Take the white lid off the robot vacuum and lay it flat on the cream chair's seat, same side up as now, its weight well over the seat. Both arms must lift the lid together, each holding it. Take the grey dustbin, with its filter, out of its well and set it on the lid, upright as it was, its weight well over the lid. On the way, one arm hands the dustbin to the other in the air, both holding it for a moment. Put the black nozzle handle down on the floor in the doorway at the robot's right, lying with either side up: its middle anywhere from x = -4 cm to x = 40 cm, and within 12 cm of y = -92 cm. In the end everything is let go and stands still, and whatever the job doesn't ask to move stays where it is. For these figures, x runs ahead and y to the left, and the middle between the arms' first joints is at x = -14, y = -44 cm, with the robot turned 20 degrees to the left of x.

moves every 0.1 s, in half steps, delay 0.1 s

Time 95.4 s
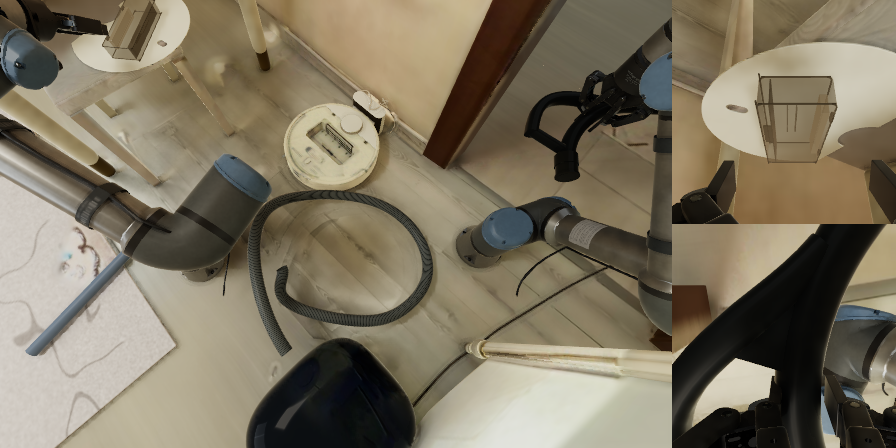C571 R639651362500600500560500420031 L356627410508570571401500511088

R496624580500522500490
R499648578500526500490
R507668572500528500490
R514682559500528500490
R521690543500530500490
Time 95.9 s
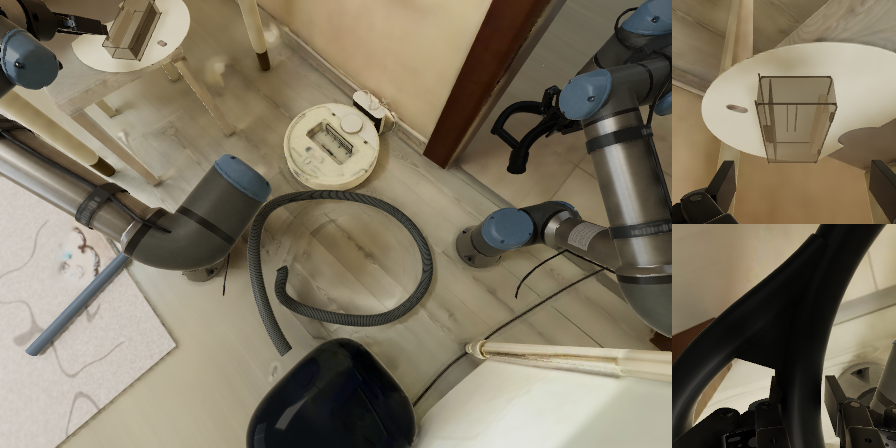C571 R638683379500600500544500410031 L356627410508570571401500511088

R527694520500530500490
R530692500500530500490
R533684480500528500490
R532670464500526500490
R531652454500524500490
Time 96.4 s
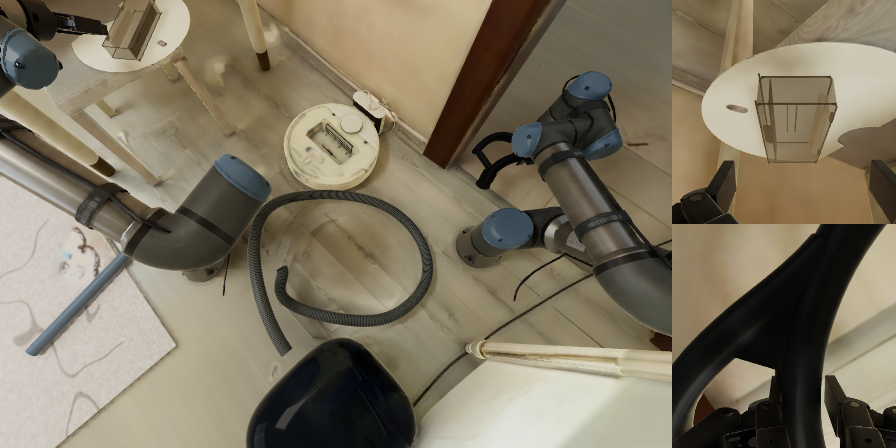C571 R645726381500600500523500403031 L356627410508570571401500511088

R524630448500522500490
R521604450500518500490
R513574459500514500490
R510544473500508500490
R503518488
